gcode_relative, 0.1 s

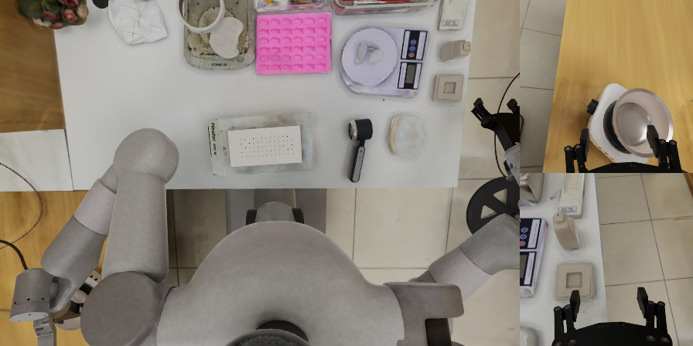R 318 -519 111, 71 -3 -71, -4 -100 0, 70. L -204 521 181, -69 20 -69, -6 94 33, 69. Camera 304 -2 863, -19 5 -98, -2 -100 -5

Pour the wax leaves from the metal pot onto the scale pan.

M2
